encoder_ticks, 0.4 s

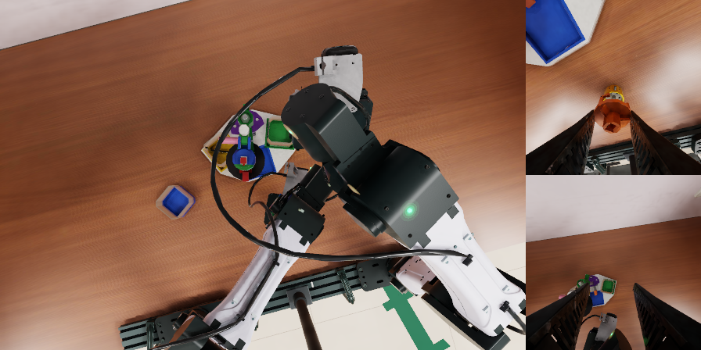R joints 31 101 124 -77 24 33, 379 -96 361, 67 -8 -74, -16 -99 -3, 59. L joints -53 108 77 -60 1 -28, 203 -24 70, 0 -1 -100, -42 -91 1, 45. Camera 263 22 888, 4 -1 -100, -26 -97 0
2397,3197,3456,1169,2316,2424,59,1446,3281,2926,1365,2056,1725,45

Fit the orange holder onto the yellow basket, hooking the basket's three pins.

2397,3197,3456,1169,2316,2424,60,1440,3291,2919,1376,2059,1739,34
